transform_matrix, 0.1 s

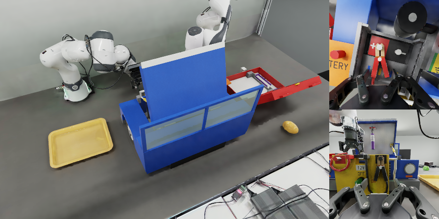R 254 -108 120, 100 1 1, 1 -100 1, 84. L 447 107 204, 4 1 -100, 28 -96 1, 76. Camera 1335 -459 1077, -64 29 -71, 41 91 0
right matrix: -0.011 0.013 1.000 0.254 0.006 -1.000 0.013 -0.108 1.000 0.006 0.011 0.120; gripper: 0.084
left matrix: 0.959 0.280 0.038 0.447 0.280 -0.960 0.005 0.107 0.038 0.006 -0.999 0.204; gripper: 0.076

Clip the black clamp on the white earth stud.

right matrix: -0.010 0.011 1.000 0.254 0.005 -1.000 0.011 -0.108 1.000 0.005 0.010 0.120; gripper: 0.085
left matrix: 0.958 0.283 0.041 0.447 0.283 -0.959 0.007 0.111 0.041 0.004 -0.999 0.209
